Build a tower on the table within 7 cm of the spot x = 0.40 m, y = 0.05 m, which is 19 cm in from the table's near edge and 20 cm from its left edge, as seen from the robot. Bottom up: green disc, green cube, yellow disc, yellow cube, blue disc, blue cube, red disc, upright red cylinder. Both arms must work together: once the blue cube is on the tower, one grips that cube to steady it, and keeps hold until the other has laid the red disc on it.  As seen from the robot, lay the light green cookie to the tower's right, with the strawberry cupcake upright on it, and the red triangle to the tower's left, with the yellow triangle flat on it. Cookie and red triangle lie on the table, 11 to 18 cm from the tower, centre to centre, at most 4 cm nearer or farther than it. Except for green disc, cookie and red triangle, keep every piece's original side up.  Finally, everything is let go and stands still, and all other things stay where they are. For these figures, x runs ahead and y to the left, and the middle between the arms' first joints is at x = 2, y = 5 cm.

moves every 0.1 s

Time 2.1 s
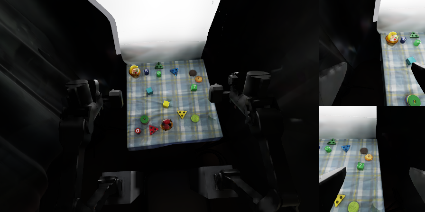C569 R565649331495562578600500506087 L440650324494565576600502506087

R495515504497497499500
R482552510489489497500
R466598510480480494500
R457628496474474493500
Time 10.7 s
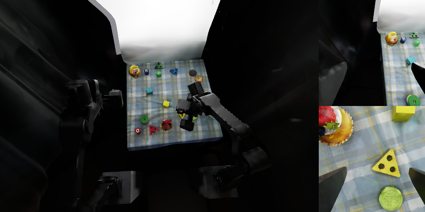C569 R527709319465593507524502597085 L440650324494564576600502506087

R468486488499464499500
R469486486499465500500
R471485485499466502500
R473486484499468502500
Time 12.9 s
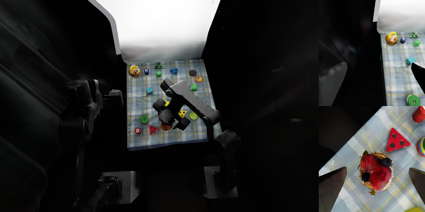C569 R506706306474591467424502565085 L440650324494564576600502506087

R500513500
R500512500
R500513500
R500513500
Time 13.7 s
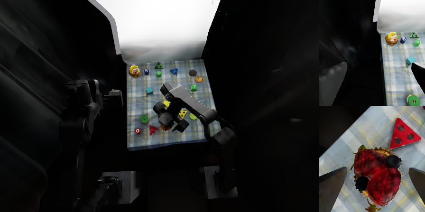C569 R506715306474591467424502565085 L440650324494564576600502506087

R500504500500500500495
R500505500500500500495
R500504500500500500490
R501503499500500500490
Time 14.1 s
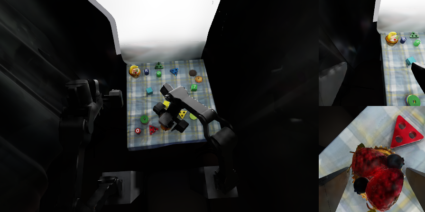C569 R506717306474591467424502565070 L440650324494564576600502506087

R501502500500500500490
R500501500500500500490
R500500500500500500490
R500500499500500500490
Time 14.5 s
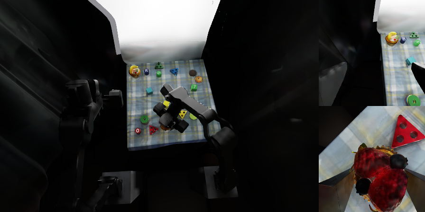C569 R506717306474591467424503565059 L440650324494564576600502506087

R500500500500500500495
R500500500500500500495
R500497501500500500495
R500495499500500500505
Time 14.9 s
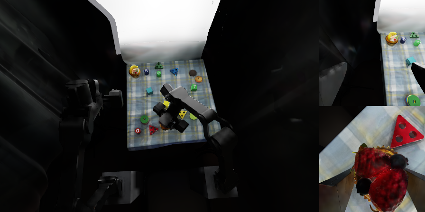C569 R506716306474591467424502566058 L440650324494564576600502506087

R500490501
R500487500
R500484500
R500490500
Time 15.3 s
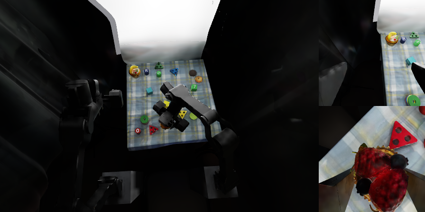C569 R506712306474591467425502566058 L440650324494564576600502506087

R500496500
hold
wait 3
R502500501500502500500
R507501505500507499500
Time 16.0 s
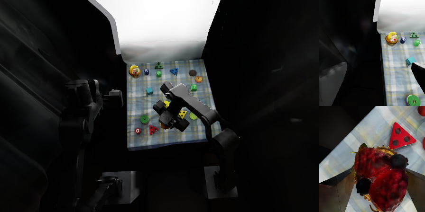C569 R506711307474591467426503567058 L440650324494564576600502506087

R514501510501515499500
R521500514501522498500
R526500516501527498500
R531500517501532498500
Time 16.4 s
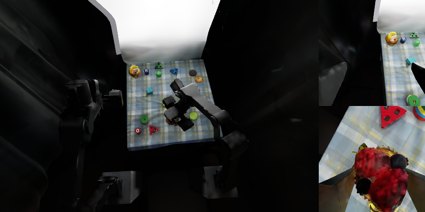C569 R515711313467592478451503587058 L440650324494564576600502506087

R535501517501535499500
R537501516501537500500
R538501513501538501500
R537501511501537502500
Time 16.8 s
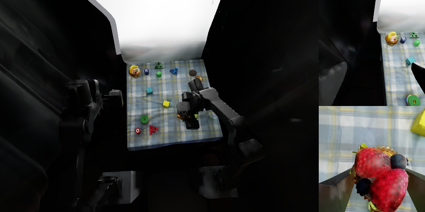C569 R529711319462592499501502600058 L440650324494564576600502506087

R535501509500534503500
R532501507500531503500
R527500504500526503500
R519501502501519502500
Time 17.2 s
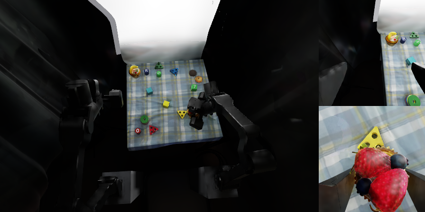C569 R541711322462591514540502592058 L440650324494564576600502506087

R512500501501511501500
R505500500500504501500
hold
hold
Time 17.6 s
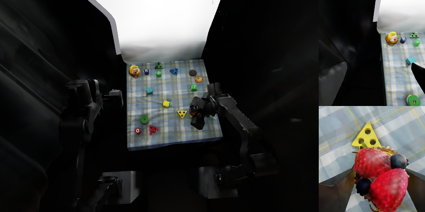C569 R543711323462591517546502589058 L440650324494564576600502506087

hold
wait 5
R500503499
R500504499
R500506499
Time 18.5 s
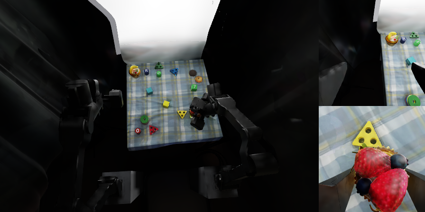C569 R543712322462591517546502589058 L440650324494564576600502506087

R500506500
R500506500
R500506500
R500505500
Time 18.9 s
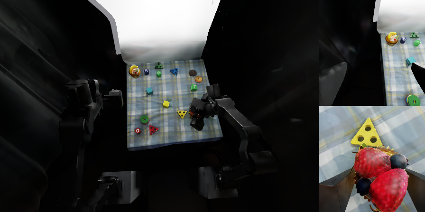C569 R543715322462591517546502589058 L440650324494564576600502506087

R500503500
R500501500500500500526
R500501500500500500526
R500500500500500500517
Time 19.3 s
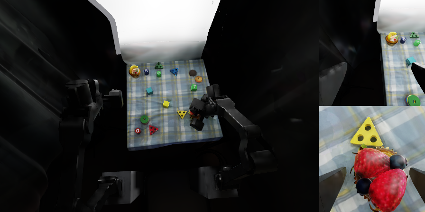C569 R543715322462591517546502589086 L440650324494564576600502506087

hold
R500494500
R500488500
R500484500
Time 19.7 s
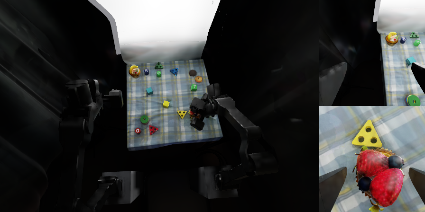C569 R543712322462591517546503589085 L440650324494564576600502506087

R500485500
R500485500
R500487500
R500487501
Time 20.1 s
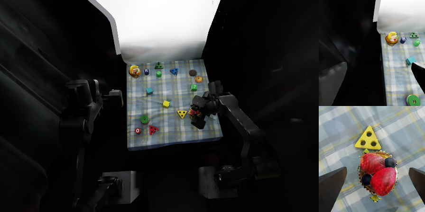C569 R543707322462591517546503589085 L440650324494564576600502506087

R500485500
R500484500
R500484500
R500484500
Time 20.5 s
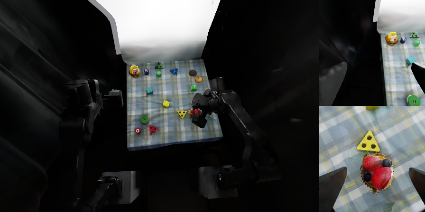C569 R543701322462591517546503589085 L440650324494564576600502506087

R500487500
R500488500501500500495
R500487500500500500495
R500491500500500499490
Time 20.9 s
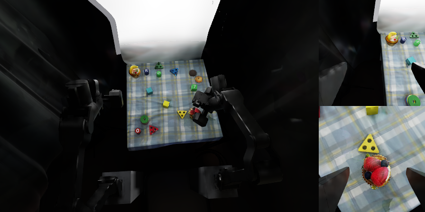C569 R543696322462591517546502589076 L440650324494564576600502506087

R500496500500500500490
R500500500500500500490
hold
R500500500500500500494
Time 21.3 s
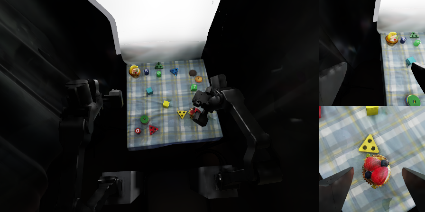C569 R543696322462591517546502589064 L440650324494564576600502506087

R500500500500500500495
hold
hold
hold
R496500501
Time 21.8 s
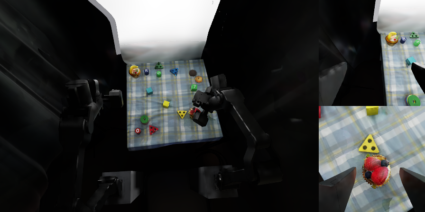C569 R543696322462591517546502589059 L440650324494564576600502506087

R483501506
R466504510500499499500
R449506512
R434508511
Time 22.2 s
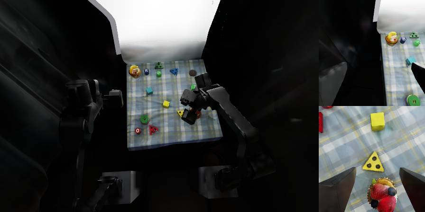C569 R528698325463591517544502590059 L440650324494564576600502506087

R423510506500499500500
R416511499
R414512491
R418513483500499502500
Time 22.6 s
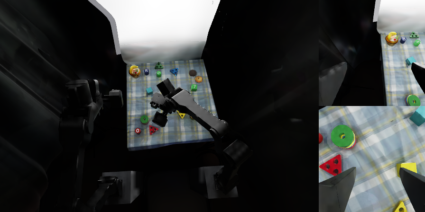C569 R495703322463592516543501590059 L440650324494564576600502506087

R428511479
R445509481500500502500
R467505487
R488504495
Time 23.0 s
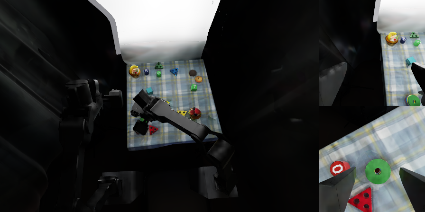C569 R476707315462591516543502590059 L440650324494564576600502506087

R498501500
hold
hold
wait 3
R501505500
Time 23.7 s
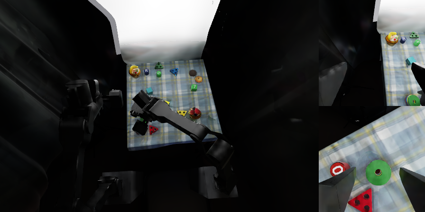C569 R476707315462591516543502590059 L440650324494565576600502506087

R501509501
R501511501
R501510501
R501508500500499500500
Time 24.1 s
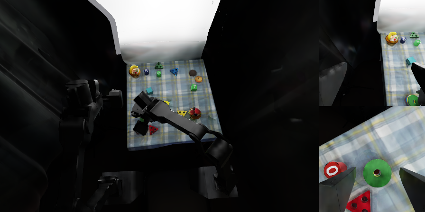C569 R476710315462591517543502590059 L440650324494565576600502506087

R501507499
R500507499
R500505500
R500504500500500500495
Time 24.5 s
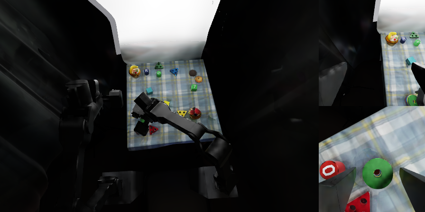C569 R476713315461591516543502590059 L440650324494565576600502506087

R500504500500500500495
R501504499
R500503499500500500496
R500502500
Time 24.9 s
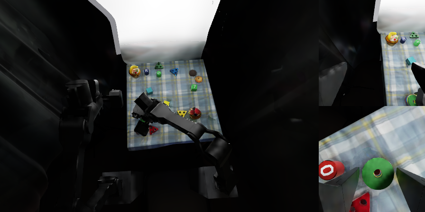C569 R477714315461591517543502590047 L440650324494565576600502506087

R500502500500500500490
R500501500500500500490
R500500499500500500495
R500500499500500500490
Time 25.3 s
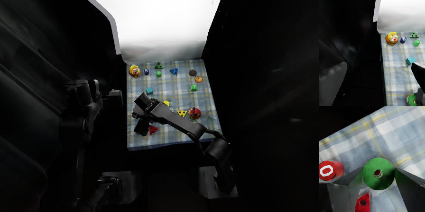C569 R476714315461591517543502590041 L440650324494565576600502506087

R500501499500500500495
R501500500500500500495
R500497500500500500495
R500495499500500500505
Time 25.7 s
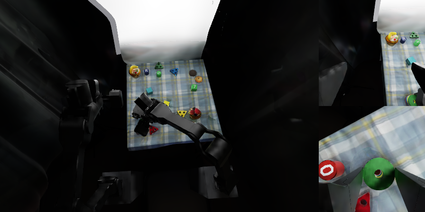C569 R477714315461591517543502590040 L440650324494565576600502506087

R500490500
R500486501
R500489500
R499494500
